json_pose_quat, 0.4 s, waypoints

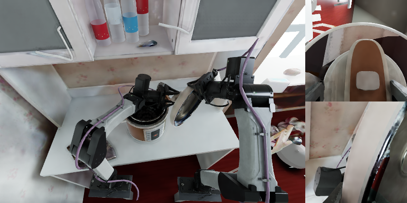R 295 -137 440, 64 56 -52, -30 -44 -85, 18. L 337 -91 317, 10 -98 -19, 21 -16 96, 63. Camera -103 9 823, 63 2 -78, 3 -100 0
{"right": {"position": [0.295, -0.137, 0.440], "rotation": [0.432, -0.816, 0.306, -0.233], "gripper": 0.018}, "left": {"position": [0.337, -0.091, 0.317], "rotation": [0.637, 0.762, 0.111, -0.029], "gripper": 0.063}}

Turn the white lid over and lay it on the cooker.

{"right": {"rotation": [0.431, -0.816, 0.307, -0.233], "gripper": 0.000}, "left": {"position": [0.341, -0.104, 0.324], "rotation": [0.643, 0.758, 0.105, -0.020]}}
